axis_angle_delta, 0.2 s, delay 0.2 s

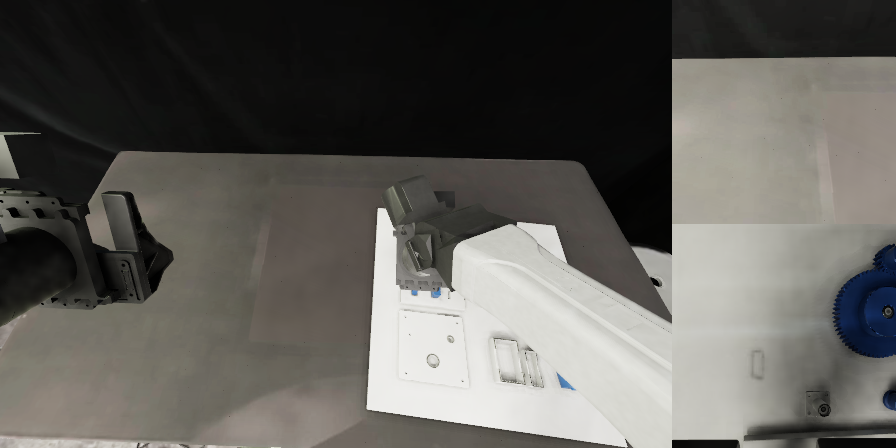R 387 -134 34, 34 -16 -93, -10 -99 14, 7. L 344 243 236, 78 -3 -62, -3 -100 1, 74. Camera 212 8 533, 52 1 -85, 1 -100 0

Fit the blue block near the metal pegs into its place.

right position: -0.6 -0.3 -0.3; rotation: 0.81 -0.58 -0.07 8.2; gripper: 0.0
left position: 0.0 0.0 0.0; rotation: 0.24 0.93 -0.29 0.1
